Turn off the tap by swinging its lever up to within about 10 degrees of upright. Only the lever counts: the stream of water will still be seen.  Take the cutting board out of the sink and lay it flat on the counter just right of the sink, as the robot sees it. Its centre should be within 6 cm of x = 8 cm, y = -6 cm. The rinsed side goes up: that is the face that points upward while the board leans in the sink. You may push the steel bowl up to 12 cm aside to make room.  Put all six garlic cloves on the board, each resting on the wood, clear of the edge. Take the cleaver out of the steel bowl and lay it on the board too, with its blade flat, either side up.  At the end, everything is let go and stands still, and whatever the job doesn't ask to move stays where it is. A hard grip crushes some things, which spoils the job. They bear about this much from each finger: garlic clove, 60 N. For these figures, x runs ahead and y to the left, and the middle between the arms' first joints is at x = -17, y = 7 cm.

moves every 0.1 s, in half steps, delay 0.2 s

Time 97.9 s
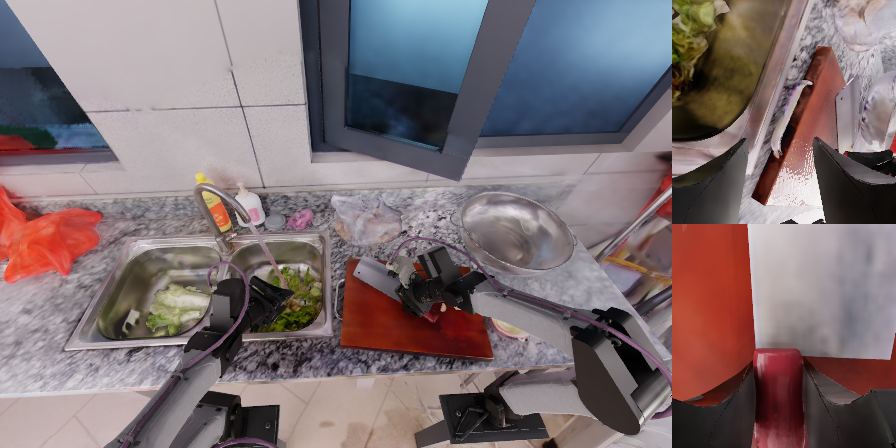C549 R546690339456584531557500582030 L466676339534554577548420535049

hold
R500500500500500500524
R500500500500500500524
R502500500500500500520
R504502496
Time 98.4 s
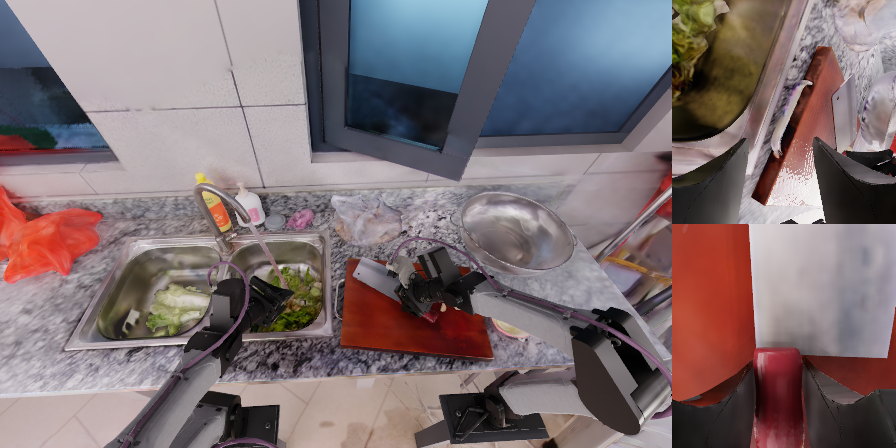C549 R545689340455584532557499582052 L466676339534554577548420535049

R502502496
R502502496
R502502496
R515476487
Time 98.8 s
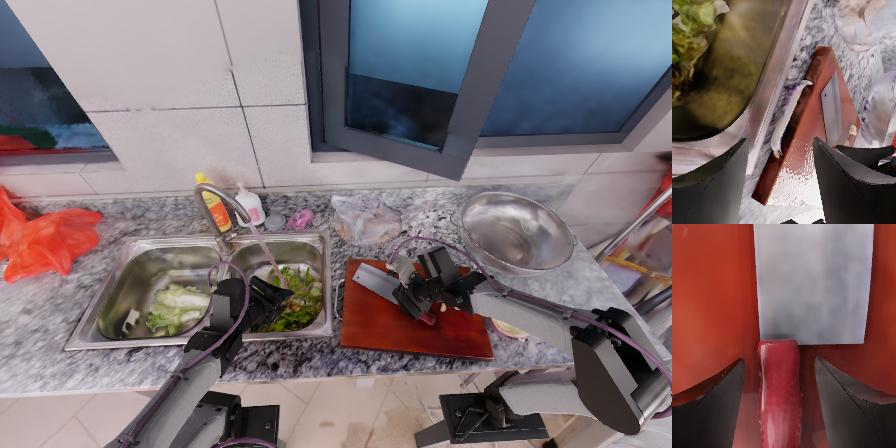C549 R545689340455584532557499582053 L466676339534554577548420535049

R526450478496502498500
R529420484
R524400500508500505500
R535382511509500507500
R545372514509500507500
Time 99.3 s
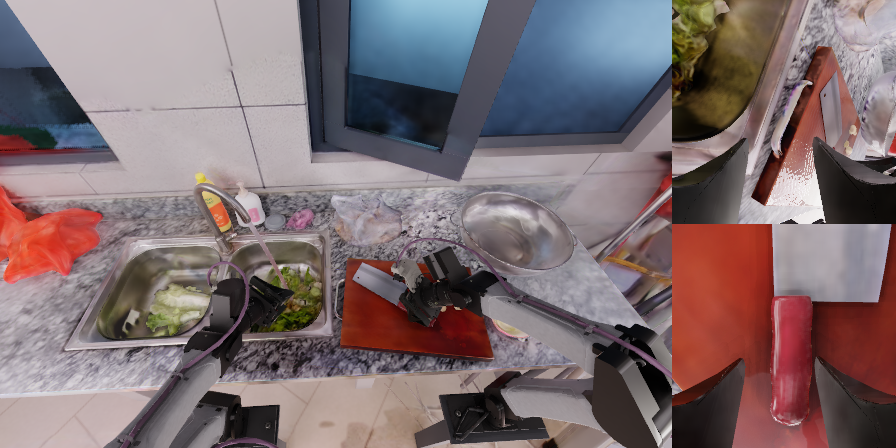C549 R551683333459588526557503582053 L466676339534554577548420535049

R551364518513498507500
R550362520515496507500
R530402521513494507500
R508444521513492507500
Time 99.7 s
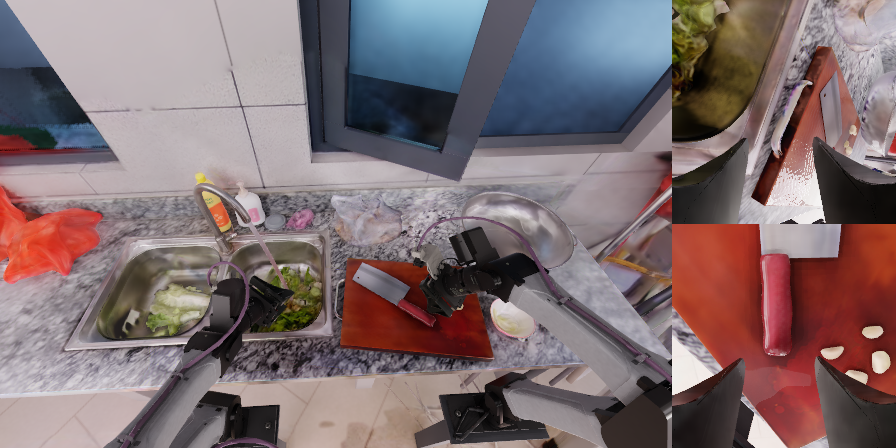C549 R561664332460588526560504580053 L466676339534554577548420535049

R497476512508492505500
R498484506506496504500
R499484508
R499484508
